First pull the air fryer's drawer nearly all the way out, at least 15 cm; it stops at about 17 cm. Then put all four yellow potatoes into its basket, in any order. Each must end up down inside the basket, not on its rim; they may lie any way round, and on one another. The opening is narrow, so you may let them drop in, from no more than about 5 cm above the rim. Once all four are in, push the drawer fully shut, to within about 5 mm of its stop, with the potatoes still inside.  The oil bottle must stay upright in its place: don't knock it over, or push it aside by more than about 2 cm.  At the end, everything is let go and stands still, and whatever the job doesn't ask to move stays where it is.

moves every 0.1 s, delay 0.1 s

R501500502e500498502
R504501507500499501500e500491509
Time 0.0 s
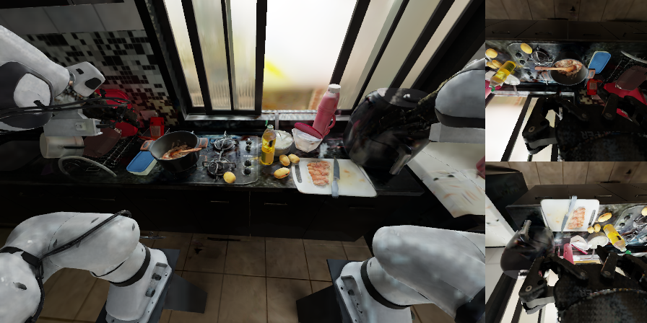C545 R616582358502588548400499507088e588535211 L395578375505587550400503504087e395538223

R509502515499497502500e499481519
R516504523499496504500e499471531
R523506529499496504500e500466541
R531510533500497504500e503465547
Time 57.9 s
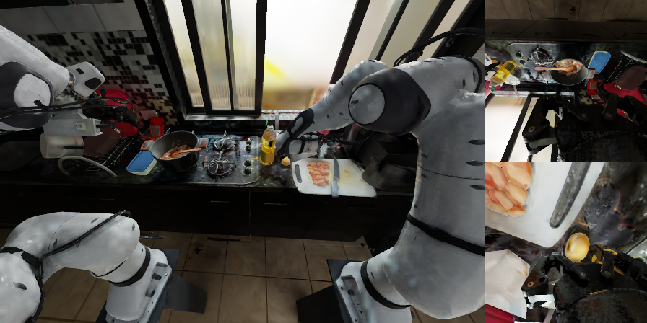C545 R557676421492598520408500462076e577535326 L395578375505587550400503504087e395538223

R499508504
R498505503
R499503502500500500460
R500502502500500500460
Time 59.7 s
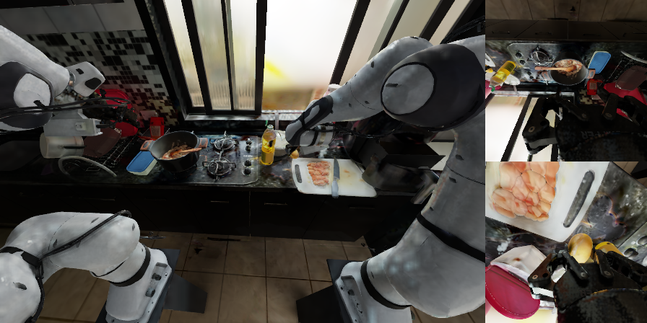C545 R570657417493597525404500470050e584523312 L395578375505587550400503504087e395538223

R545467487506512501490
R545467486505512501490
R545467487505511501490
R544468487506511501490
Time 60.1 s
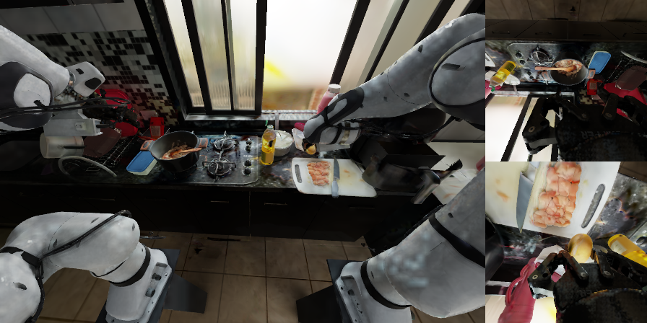C545 R589644413497594533401501487050e591516300 L395578375505587550400503504087e395538223

R544468487506510501490
R544468486506510501490
R544468488508508501490
R544468487509506500490
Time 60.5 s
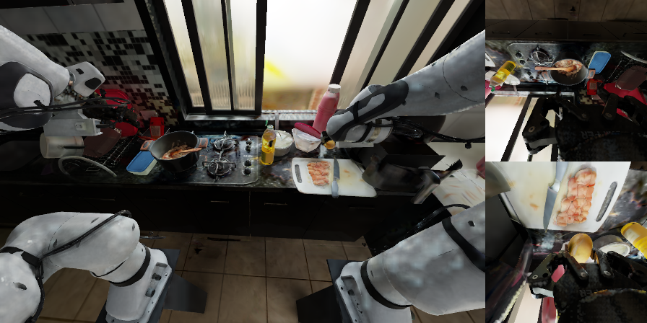C545 R608631409501591542400500502050e598512287 L395578375505587550400503504087e395538223

R544470487510504499490
R543468487511503499490
R537474489510502500490
R530481490508501500490
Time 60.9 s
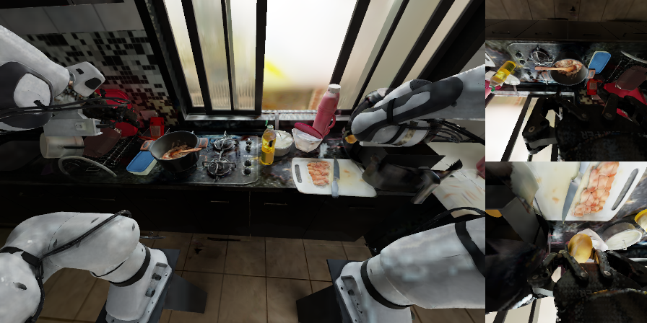C545 R627619404506583555400502507050e604510275 L395578375505587550400503504087e395538223

R526483493507501500490
R516489495505501501490
R518493493506501501490
R524495494508501500490
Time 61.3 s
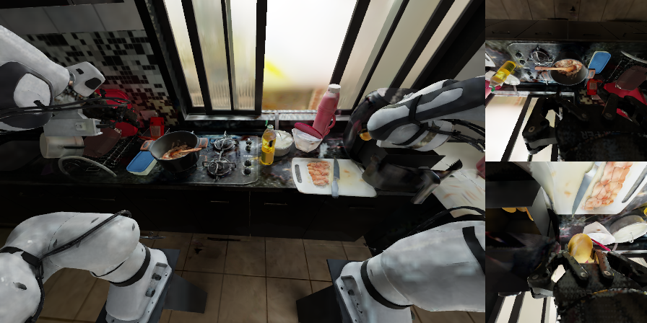C545 R636614402507579561400501509050e609511268 L395578375505587550400503504087e395538223

R534494491509502500490
R518496493505501501490
R517499495506500501490
R524503496507501500490
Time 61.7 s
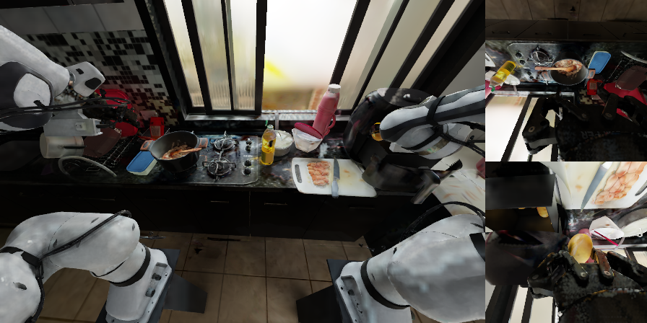C545 R647612400509573568401502511050e615512265 L395578375505587550400503504087e395538223

R535506492509502500490
R518503494506500501490
R517504496506500501490
R524504496507501501490
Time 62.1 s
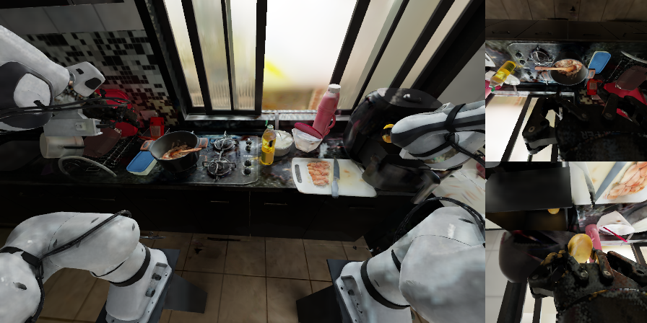C545 R659613397512565575401502514050e629517261 L395578375505587550400503504087e395538223

R534507494509502500490
R518505496506500501490
R516508498505500501490
R521511499505501501490
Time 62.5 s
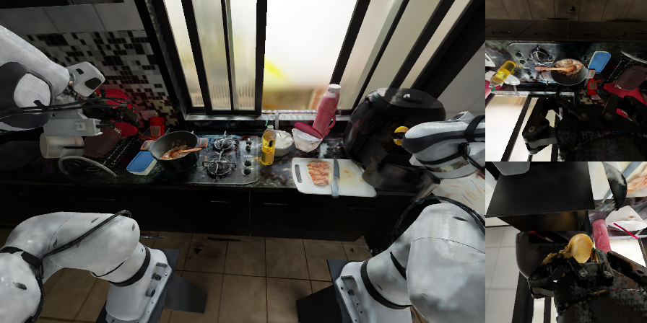C545 R670615395514559580401501516050e639524258 L395578375505587550400503504087e395538223

R529516497506501501490
R517512498504500501490
R510512502
R506514504
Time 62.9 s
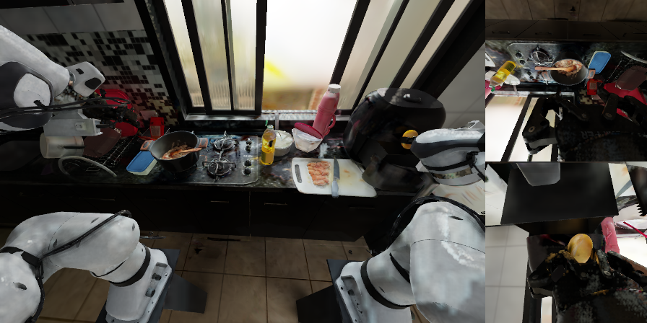C545 R680619393516554583402501518050e649532255 L395578375505587550400503504087e395538223

R508516503501499501490
R506512501
R504511500
R501509502
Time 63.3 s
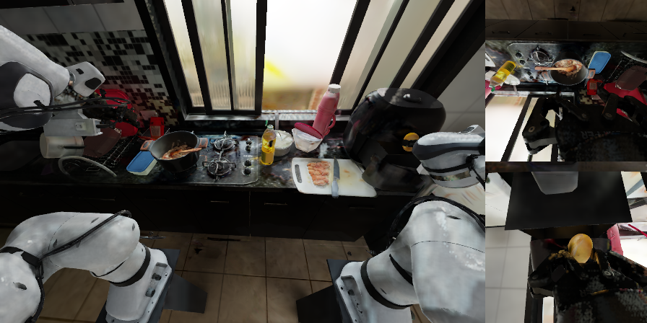C545 R685624393516553583402501518050e654536256 L395578375505587550400503504087e395538223

R499508503
R500508502
R501509501501500501490
R501509502
